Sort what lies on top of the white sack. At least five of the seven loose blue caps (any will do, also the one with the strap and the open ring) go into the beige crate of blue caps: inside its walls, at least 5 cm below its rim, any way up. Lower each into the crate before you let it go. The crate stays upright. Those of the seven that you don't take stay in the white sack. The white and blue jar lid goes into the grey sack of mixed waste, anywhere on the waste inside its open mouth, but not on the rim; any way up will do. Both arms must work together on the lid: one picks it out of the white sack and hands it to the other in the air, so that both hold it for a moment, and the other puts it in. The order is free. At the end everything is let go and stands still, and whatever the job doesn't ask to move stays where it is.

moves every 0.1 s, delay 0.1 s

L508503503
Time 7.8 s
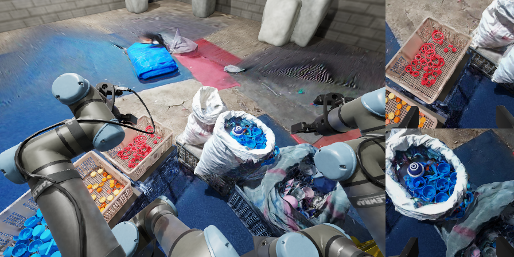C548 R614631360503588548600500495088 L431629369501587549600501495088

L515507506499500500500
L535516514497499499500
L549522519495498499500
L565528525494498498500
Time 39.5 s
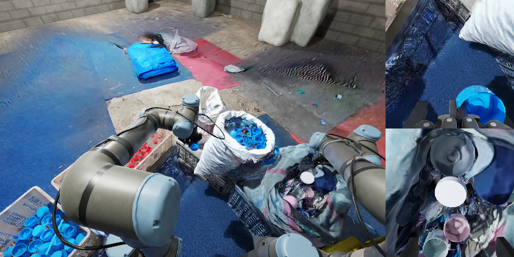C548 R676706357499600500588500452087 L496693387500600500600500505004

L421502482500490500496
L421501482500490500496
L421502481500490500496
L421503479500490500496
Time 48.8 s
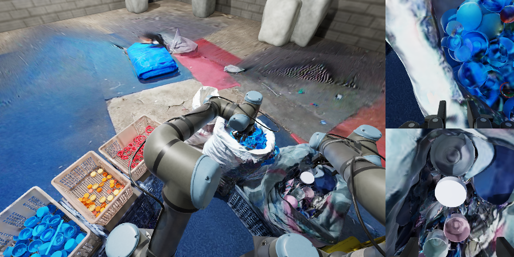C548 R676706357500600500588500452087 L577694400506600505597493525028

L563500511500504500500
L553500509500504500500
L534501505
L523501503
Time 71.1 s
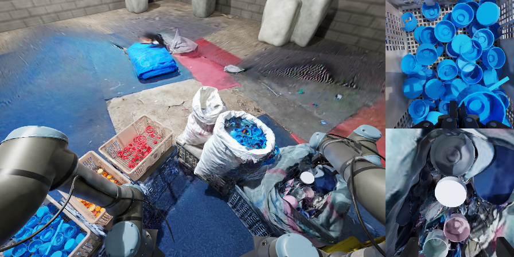C548 R676706357500600500588500452087 L305723281500600500556500583004

L488578488
L495578493
L500566499
L502557500
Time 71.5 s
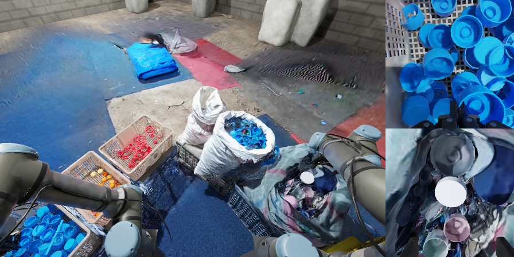C548 R676706357500600500588500452087 L299749277500600500554500584004

L502537501
L503527501
L502512500
L501506500
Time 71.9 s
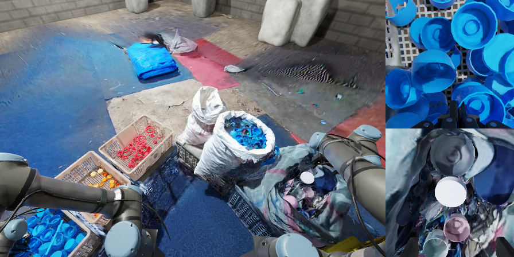C548 R676706357500600500588500452087 L299761277500600500554500584004

L502502500
L502502500
L502502500
L501502500
L501502500
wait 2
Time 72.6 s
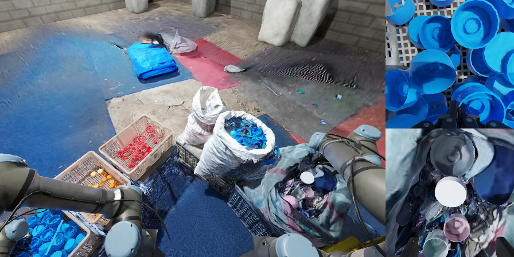C548 R676706357500600500588500452087 L299762277500600500554500584004

hold
L500500500500499500524
L500499500500499500524
L500491500500499500523
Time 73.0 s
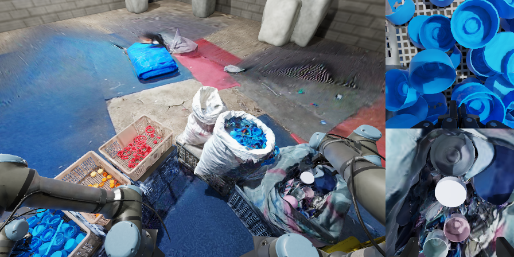C548 R676706357500600500588500452087 L299762277500600500553500585011

L500482500500500500511
L500457500
L500440501
L505424505500501501500
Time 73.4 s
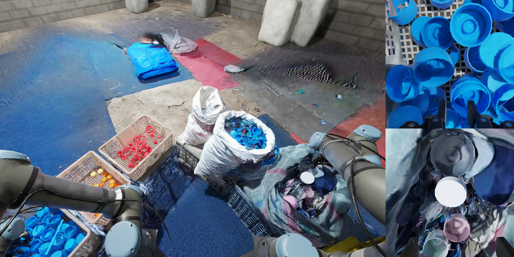C548 R676706357500600500588500452087 L300754277501600500553499585028

L509422510
L522426521500504501500
L531432529500505500500
L545447539501507500500
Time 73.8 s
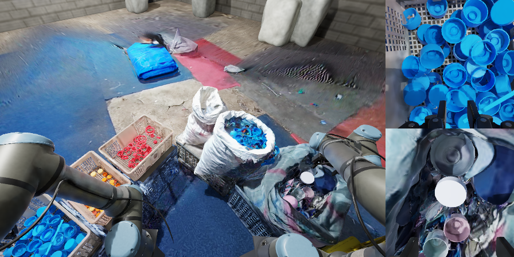C548 R676706357500600500588500452087 L305727281500600500555500583028

L551457544501507499500
L558472551501508500500
L559479553501509500500
L561485554501509500500
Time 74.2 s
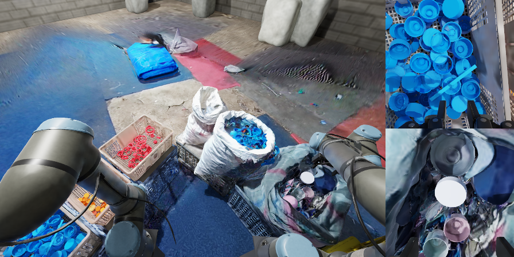C548 R676706357500600500588500452087 L323713297501600501563498578028

L560485553501509499500
L561486553501509499500
L561486553501509500500
L562487553501509500500
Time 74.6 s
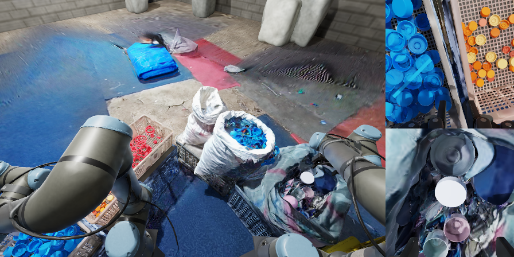C548 R676706357500600500588500452087 L345708316502600502572497570028

L562487552501509500500
L563488550502509499500
L564488550502509499500
L566489548501509499500
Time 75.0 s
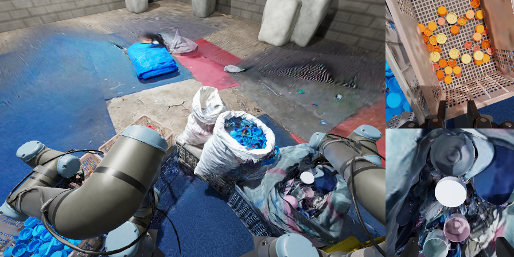C548 R676706357500600500588500452087 L368703334503600503579496561028

L567489547501509500500
L569490545501509500500
L569491544502509500500
L570492542501509499500
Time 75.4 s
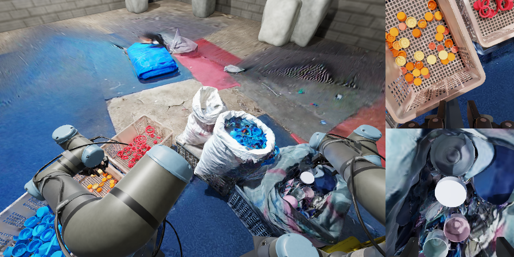C548 R676706357500600500588500452087 L392700351504600504586495552028

L570492541502509500500
L571492539501509500500
L572494538502509500500
L573494537501509499500
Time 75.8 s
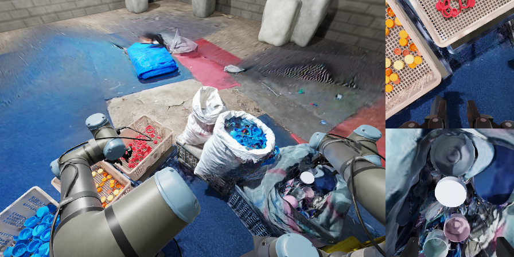C548 R676706357500600500588500452087 L417697365505600505591494541028

L574495535502509499500
L575495533502509500500
L576496532502509500500
L577497530501509500500
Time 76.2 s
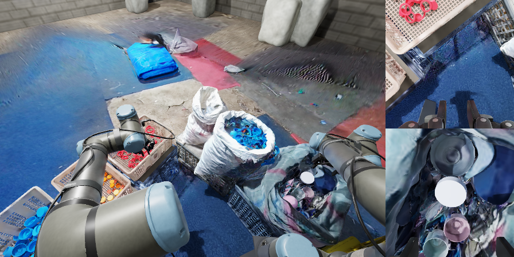C548 R676706357500600500588500452087 L444695377506600506595493530028

L576498529501509499500
L577499526502509500500
L578499526502509500500
L579499524502509500500
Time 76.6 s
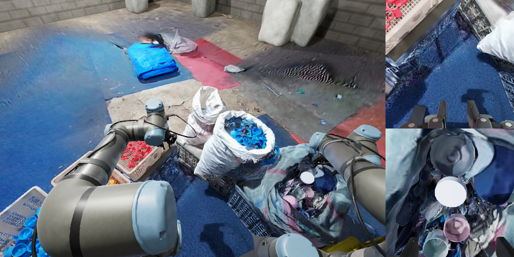C548 R676706357500600500588500452087 L471695387507600507598492519028

L578500525501509499500
L578500524501509499500
L579500524501509500500
L579499523502508500500
